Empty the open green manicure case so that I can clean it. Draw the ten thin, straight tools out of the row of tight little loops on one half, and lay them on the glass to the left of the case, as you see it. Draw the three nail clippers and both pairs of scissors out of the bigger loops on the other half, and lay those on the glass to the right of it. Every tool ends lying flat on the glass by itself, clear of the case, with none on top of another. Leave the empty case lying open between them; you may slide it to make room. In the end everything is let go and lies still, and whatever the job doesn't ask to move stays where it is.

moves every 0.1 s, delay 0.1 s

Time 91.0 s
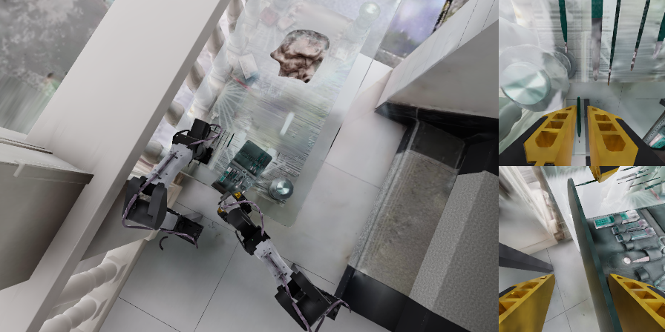C582 R481765251453569555576499565067 L456762299505600503589497454012

R547596438469502483500 L522438522512501497500
R547596438469502484500 L538457514509502498500
R547596438469502483500 L555473507507503498500
R547596438469502483500 L570482505505503499500
R547596438469502483500 L575489503503502500500
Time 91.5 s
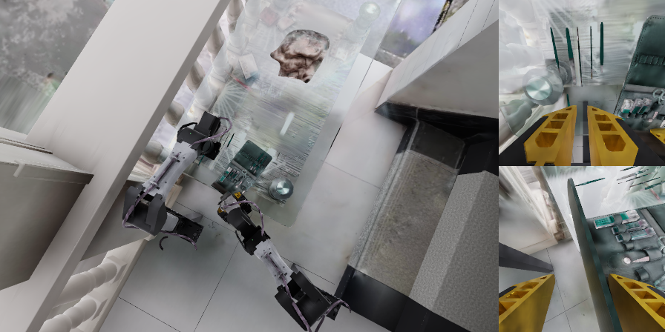C582 R481765251453569555576499565067 L467748303508599510586499449012

R547596439469502483500 L577491503503501500500
R547596439469502484500 L578489503503501499500
R547596439469502484500 L578488504503501499500
R547596438469502483500 L579489504504501498500
R547596438469502483500 L568492503504500498500
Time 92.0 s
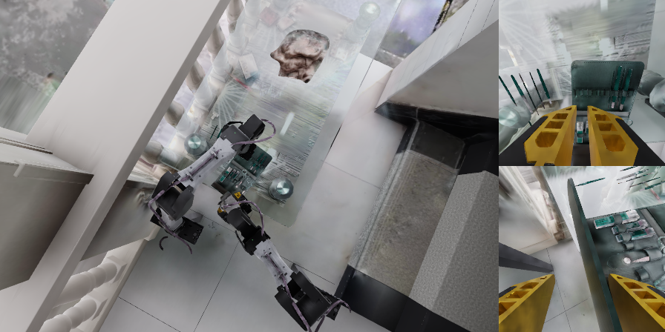C582 R481765251453569555576499565067 L499748303508599509581499441012

R547596439469502483500 L558495502504500499500
R547596439469502483500 L537507503503499499500
R547596438469502484500 L523518504503498499500
R547596438469502483500 L511520503503498499500
R547597438469502483500 L505520500
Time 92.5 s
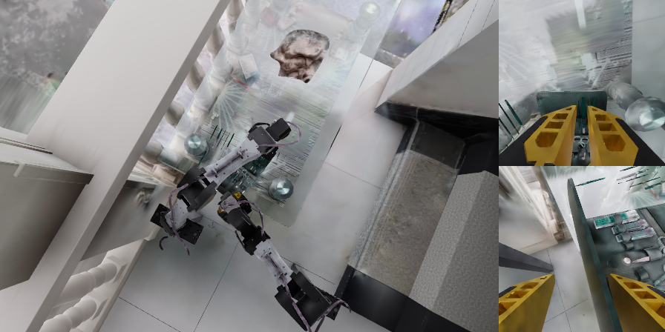C582 R481765251453569555576499565067 L520753304510599510578498438012

R547596438469502483500 L501517497
R547596439469502484500 L501514496
R547596439469502484500 L502508497
R547596438469502483500 L502503497
R547596438469503483500 L502500498
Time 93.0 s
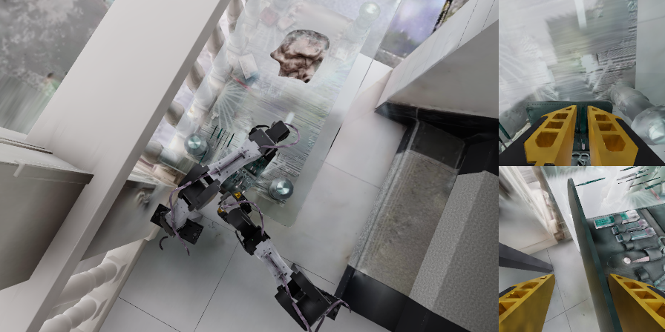C582 R481765251453569555576499565067 L520759304510599511579499438012

R547596439469502483500 L503500498
R547596439469502483500 L503500498
R547596439469502484500 L503500498
R547596439469502484500 L503500498
R547596438469502483500 L503500498
R547596438469502483500 L503500498
R547596438469502483500 L503500498
R547596438469502483500 L502500498
R547596438469502483500 L502499499
R547596439469502483500
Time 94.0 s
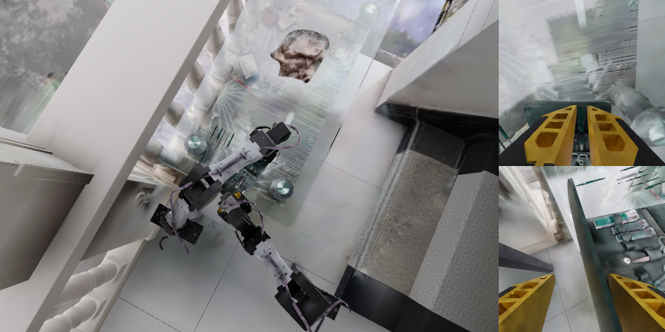C582 R481765251453569555576499565067 L520759304509599511579500438012

R547596439470502484500
R547596439469502483500
R547597438469502483500
R547596439469502484500
R547596439469502483500
R547596438469502483500
R547596439470502484500
R547596438469502483500
R547596438469502483500
R547596439469502483500
R547596439469502483500
R547596439469502484500
R547596439470502484500 L501503501
R547596438469502483500 L501507501
R548597438469502483500 L500512500499500501500
R547596439469502483500 L497517498
R547596438469502483500 L495519496498500503500
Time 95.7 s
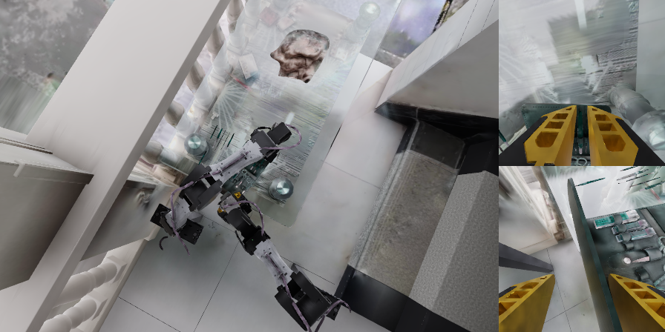C582 R481765251453569555576499565067 L521761304509599512579500439012

R547596439469502484500 L492519494497500504500
R547596439469502483500 L492516494497500504500
R547596438469502483500 L493512494497500503500
R547596438469502484500 L493511495498500503500
R547596438469502483500 L493511495498500503500
R547597438469502483500 L493511495497500503500
R547596439470502483500 L493511495497499502500
R547596438469502483500 L493511495497500502500
R547596438469502483500 L493511495497500503500
R547596439469502483500 L489511491497500503500
R547596439469502483500 L485510487497500504500
R547596439469502483500 L481509484496500505500
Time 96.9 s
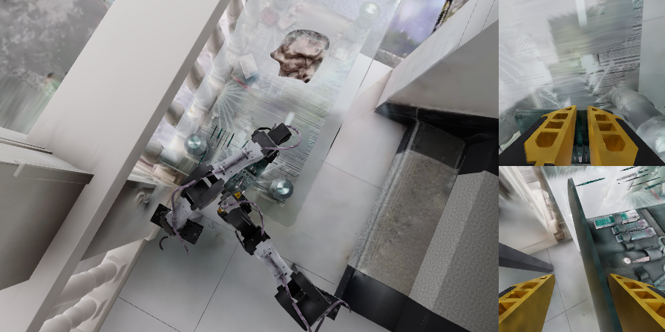C582 R481765251453569555576499565067 L521763304509599512579500439012

R547596438469502484500 L478508481495500506500
R547596439470502484500 L480508482495500505500
R547596438469502483500 L482508485496500505500
R547597438469502483500 L485508487496500505500
R547596439469502483500 L486508488496501505500
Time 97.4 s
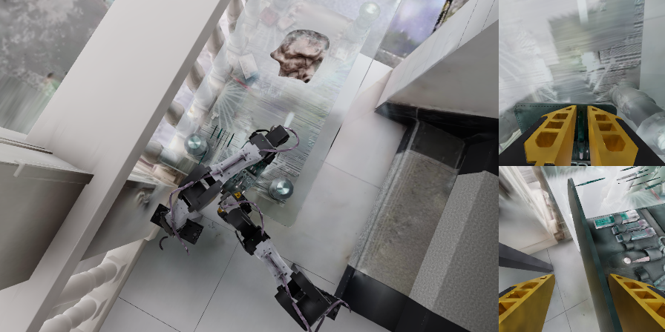C582 R481765251453569555576499565067 L519763303509599512579500439012

R547596439469502483500 L486508488496501505500
R547596439470503483500 L486508488496501504500
R547596438469502483500 L487508488496501504500
R547596438469502483500 L486508488496501505500
R547596439469502484500 L491510491496500504500
R547596439469503484500 L495513495497500503500
R547596438469502483500 L495512495497500503488
R547596439469502483500 L495512494497500504488
R547596439469502483500 L494512495497500504500
R547596439470502483500 L494512495497500504500
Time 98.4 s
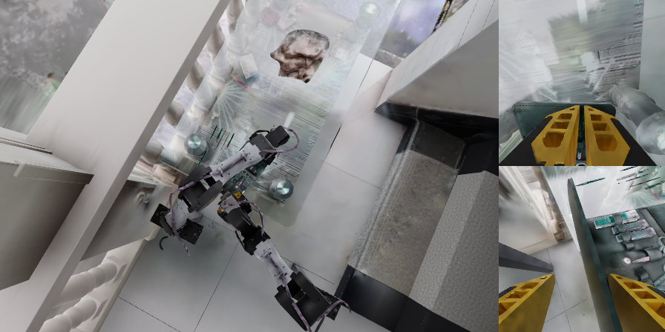C582 R481765251453569555576499565067 L520763302509599512579501439004

R547596439470503484500 L494512495497500503500
R547597438469502483500 L496507501498500502496
R548597438469502483500 L497501505500499500496
R547596439469502483500 L500494512501499498496
R547596438469502483500 L502489518503498497496
R547596438469502483500 L511488527504499495496
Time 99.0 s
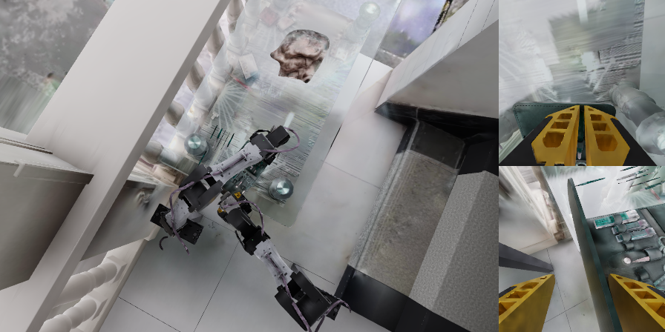C582 R481765251453569555576499565067 L520763303508599512579501439004

R547596438469502483500 L518487535506499494496
R547596439470502484500 L520487538506499494496
R547596439469502484500 L517487535506500495496
R548597438469502483500 L508476523504500497496
R547596438469502483500 L500466514
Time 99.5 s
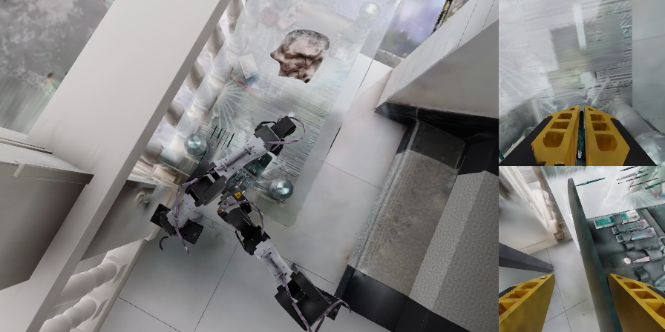C582 R481765251453569555576499565067 L528759313515597518580499440004

R547596438469502483500 L490460508
R547596438469502484500 L484460508503499498496
R547596439469502483500 L459470502501498500496
R547596438469502483500 L440470498502496499496
R547596438469502484500 L424473494502495498496
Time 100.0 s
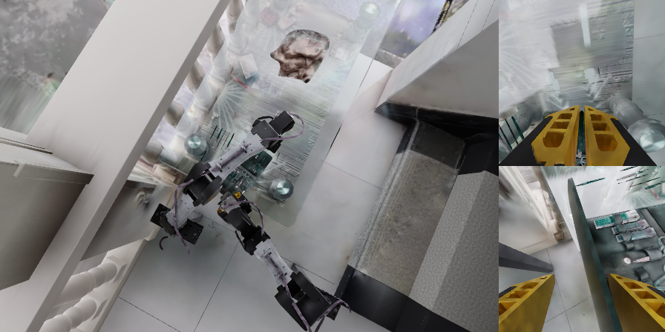C582 R481765251453569555576499565067 L521752313511598517581500442004

R547596439469502484500 L418478492501495499496
R547596438469502483500 L415485488499496500496
R547596438469502483500 L417489486499496499496
R547596438469502483500 L418491484499497499496
R547596438469502483500 L420491484499498498496
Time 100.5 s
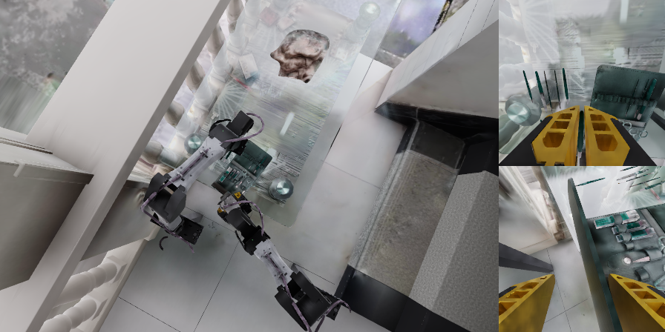C582 R481765251453569555576499565067 L487748308507598517588502452004

R547596439469502483500 L434496486499499498496
R547596439469502484500 L446501488500500498496
R547596438469502484500 L468517491500502498496
R547596438469502483500 L482530492500503498496
R547596438469502483500 L493533492499504498496
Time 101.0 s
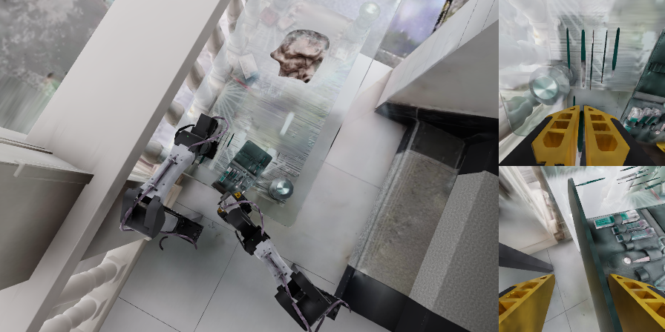C582 R481765251453569555576499565067 L463750305506598517590502457004

R547596438469502483500 L495530491497503498496
R547596439469502483500 L495527493497502498496
R547596439469502484500 L495526493497501499496
R547596438469502483500 L495523491496501499496
R547596438469502483500 L494521489496501500496
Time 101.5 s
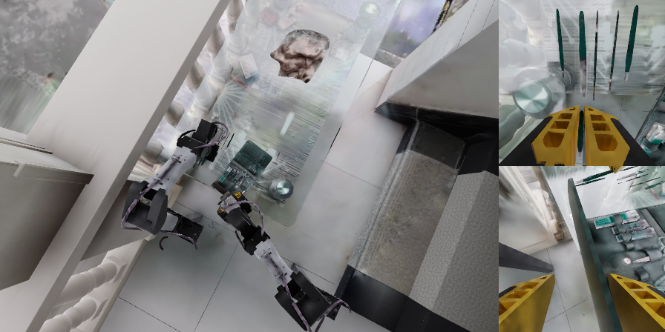C582 R481765251453569555576499565067 L463760305507598518589502455004

R547596438469502483500 L495515490496501500496
R547596439469502483500 L495509492497501499496
R547596439470502483500 L496507493
R547596438469502483500 L496507493
R547596438469502483500 L496507493
R547596439469502484500 L496507493
R547596439470502484500 L496507493
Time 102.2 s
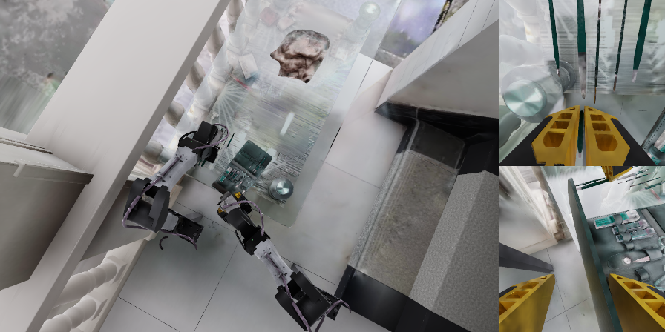C582 R481765251453569555576499565067 L462764304507598516589502455004

R547596438469502483500 L496506493
R547597438469502483500 L497505494
R547596439469502483500 L497505494
R547596438469502483500 L497504494
R547596438469502484500 L497504494498500500514
R547596438469502484500 L497504494498500500508
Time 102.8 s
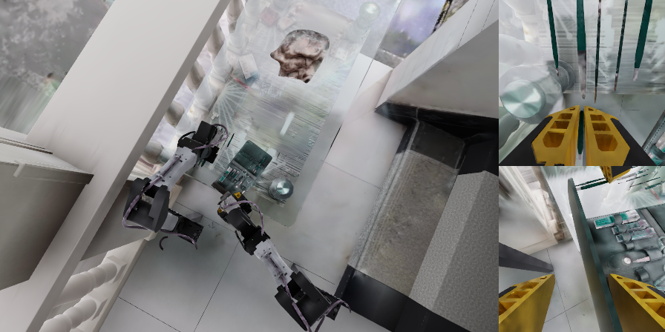C582 R481765251453569555576499565067 L462764304507598516589501455006

R547596438469502483500 L497505494
R547596438469502483500 L498505493
R547596438469502483500 L498505493
R547596439469502484500 L498504493
R547596439469502483500 L498504493
R547596438469502483500 L498496494
R547596438470502484500 L499488494
R547596438469502483500 L501467497
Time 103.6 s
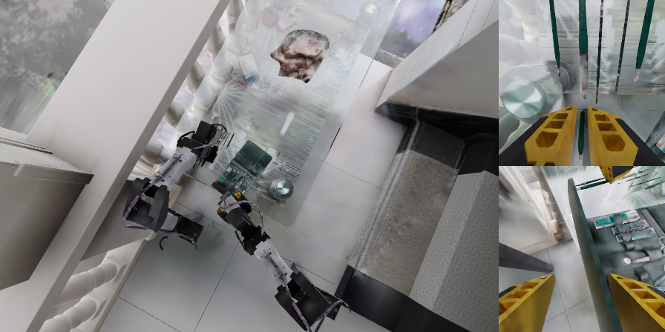C582 R481765251453569555576499565067 L462764303508599515589500455012

R548597438469502483500 L503446503502501499500
R547596439469502483500 L515437514508501496500
R547596438469502483500 L524439518511502495500
R547596439470502484500 L540459510507503496500
R547596439470502484500 L555474503505504498500
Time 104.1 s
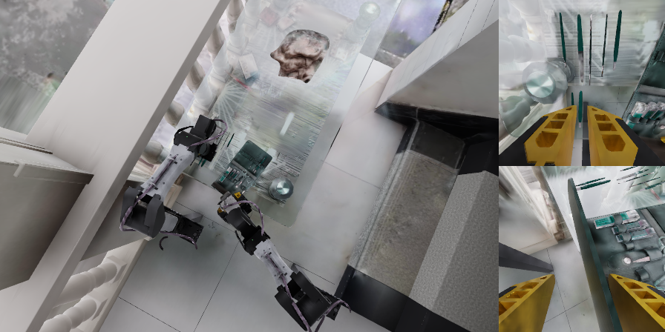C582 R481765251453569555576499565067 L462751303506599512589500454012

R548597438469502483500 L569484500503504498500
R548597438469502483500 L574491498502503499500
R547596439469503483500 L576492498502502499500
R547596438469502483500 L576490499503502499500
R547596438469502483500 L576489499503501499500
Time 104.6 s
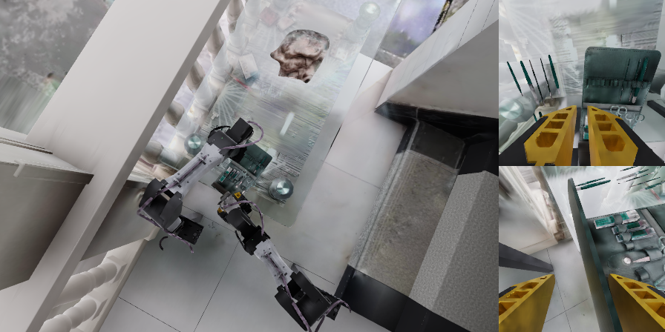C582 R481765251453569555576499565067 L494748301510599512582499443012

R547596439469502483500 L576490499503501499500
R547596439469502483500 L566493500503501499500
R547596439470502484500 L555496500503501499500
R547596438469502483500 L534508501
R548597438469502483500 L520519503503498499500
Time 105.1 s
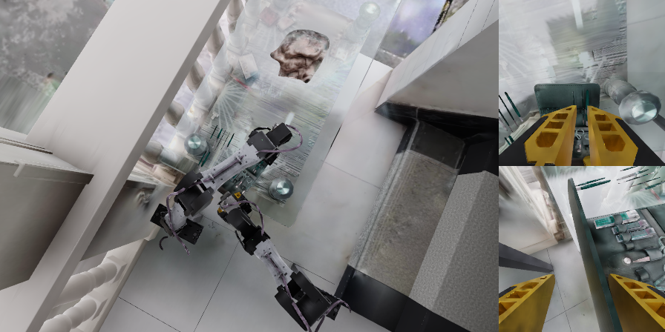C582 R481765251453569555576499565067 L521749300510599511578499438012

R548596438469502483500 L509522503502498500500
R547596438469502483500 L502522500
R547596439469502483500 L499519497
R547596438469502483500 L499515498
R547596439470503483500 L500509498
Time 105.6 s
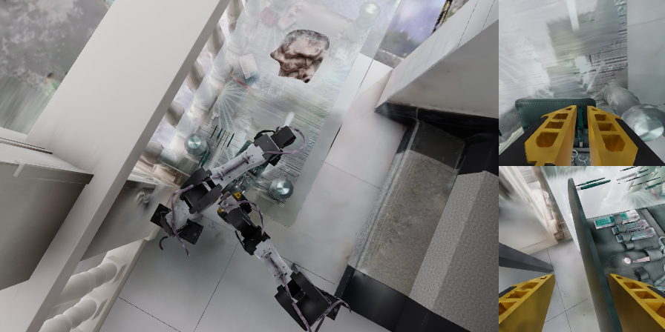C582 R481765251453569555576499565067 L525757301511599512579499438012

R547596439470503484500 L500505498
R547596438469502483500 L499502498
R548597438469502483500 L500501498
R547596439469502483500 L500501498
R547596438469502483500
R547596438469502484500
R547596438469502484500
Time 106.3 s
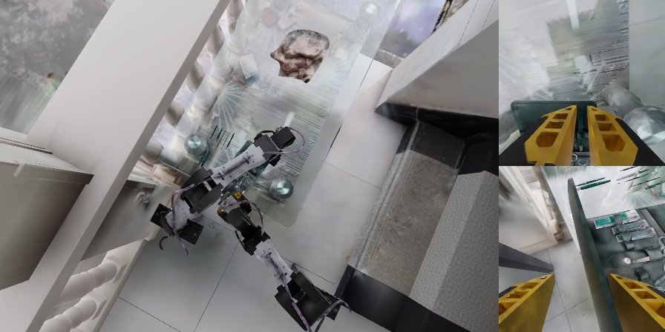C582 R481765251453569555576499565067 L525759301511599512579499438012

R547597438469502483500
R547596438469502483500
R548596439469502483500
R547596438469502484500
R547596438469502484500
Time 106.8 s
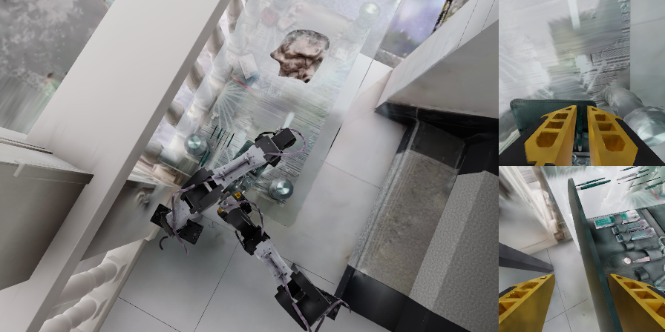C582 R481765251453569555576499565067 L525759300510599513579500439012

R547596438469502483500 L500504500
R548597438469502483500 L500509500
R547596438469502483500 L499513499
R547596438469502483500 L498516498
R547596439469502484500 L496517497498500503500
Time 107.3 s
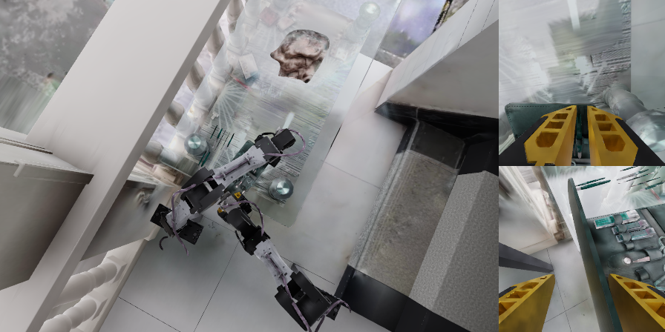C582 R481765251453569555576499565067 L525762300511598514579500439012

R548596439469503483500 L494517495497500504500
R547596438469502483500 L495513496497500503500
R547596438469502483500 L495513496497500503500
R547596438469502483500 L495513496497500503500
R548596439469503483500 L495513496497500503500
R547596439469502484500 L495513496497500503500
R547596439469502483500 L495513496497500503500
R548597438469502483500 L495513496497500503500
R547596439470502484500 L495512496497500503500
R547596438469502483500 L490511492497500504500
R548597438469502483500 L486510488497500504500
R547596439469503484500 L481510485496500505500
R547596438469503483500 L477509481495500506500
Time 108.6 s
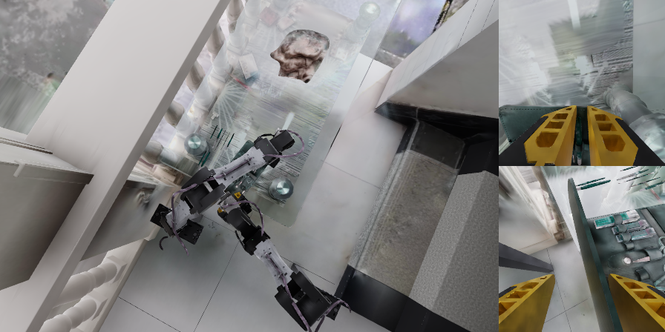C582 R481765251453569555576499565067 L524763300511598514579500439012

R548596438469502483500 L478508482495500506500
R547596439469502483500 L481508485495501506500
R547596438469502483500 L485508487495501506500
R547596439470502483500 L486508488495501506500
R547596439469502483500 L486508488495501506500
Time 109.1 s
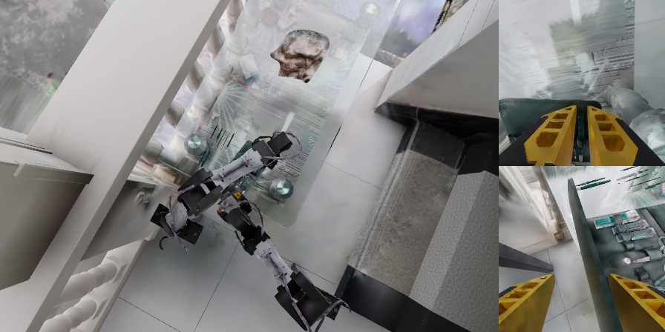C582 R481765251453569555576499565067 L522763299511598515580500439012

R548596438469502483500 L486508489495501506500
R547596439470502483500 L486508489495501506500
R547596439469502483500 L486508489495501506500
R548597438469502483500 L491510492496500505500
R548596439470503483500 L495513494497500504500
R547596439469502483500 L495513494497500504488
R548596438469502483500 L494513494497500504488
R547596439470502483500 L492513496497500504500
R548596439469502483500 L492513496497500504500
R548597438469502483500 L491513495496500504500
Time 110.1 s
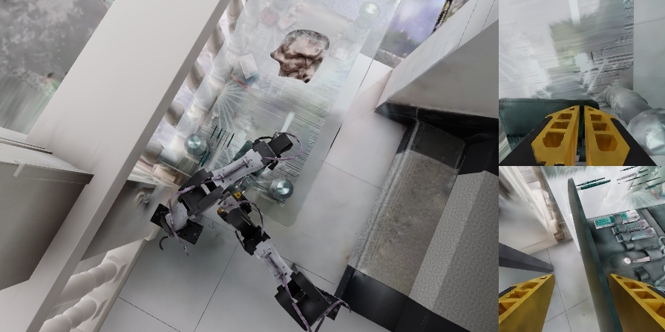C582 R481765251453569555576499565067 L523763298511598515579500439004

R547596439469502483500 L493508500498499503496
R548596438469502483500 L495502505499499502496
R547596438469502483500 L498496511501499500496
R547596438469502483500 L501489518503498497496
R548596439469502483500 L510488526504499497496
R548596439470502483500 L516487534505499496496
R547596439469503484500 L523486543507498494496
R548597438469503483500 L530485552510498491496
R548596438469503483500 L530477553512498489496
R547596438469502484500 L500500500500500500496
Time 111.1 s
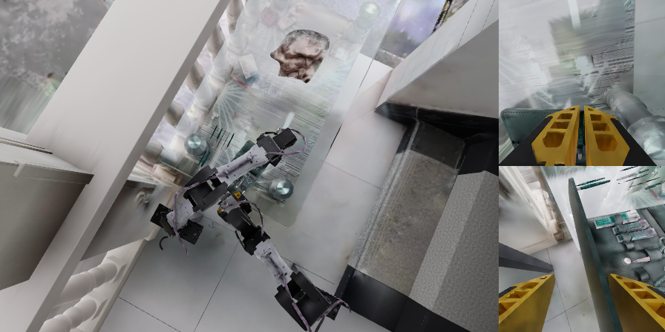C582 R481765251453569555576499565067 L526763302509599513579501439004

R547596438469502484500 L500500500500500500496
R547596438469502484500 L491500494
R547596438469502484500 L494498497
R547596438469502484500 L494498497
R547596438469502483500 L494494503499499500496
R547596438469502484500 L495490510500499499496
R547596438469502484500 L500487518502499497496
R547596438469502483500 L507485524504499496496
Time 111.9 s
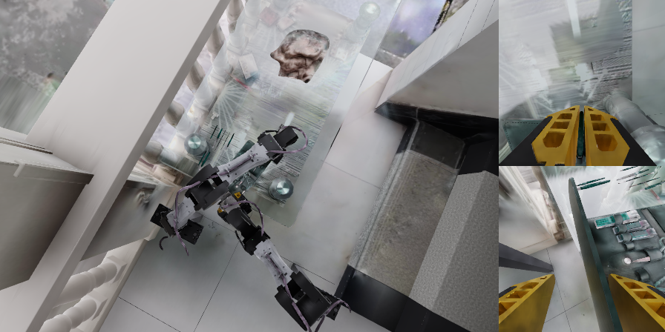C582 R481765251453569555576499565067 L528763304511598516580501439004

R547597438469502483500 L511481529505499495496
R547596438469502484500 L513478531506500494496
R547596438469502484500 L508462524506500495496
R547596438469502483500 L503447517506500495496
R547596438469502483500 L492446512506500495496
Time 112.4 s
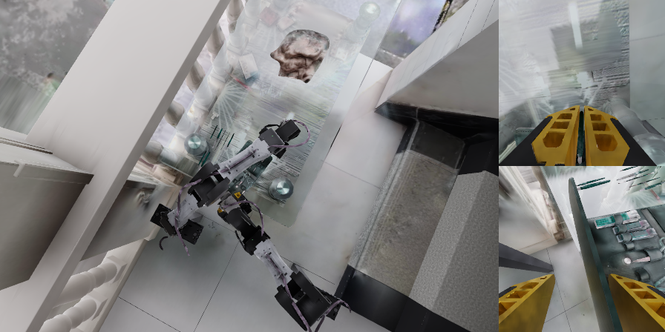C582 R481765251453569555576499565067 L530760310513598518580500441004

R547596438469502484500 L482448509506499495496
R547596438469502484500 L456453503504497496496
R547596438469502483500 L436458499503496497496
R547596438469502483500 L425465497503495497496
R547596438469502484500 L422471495502496497496
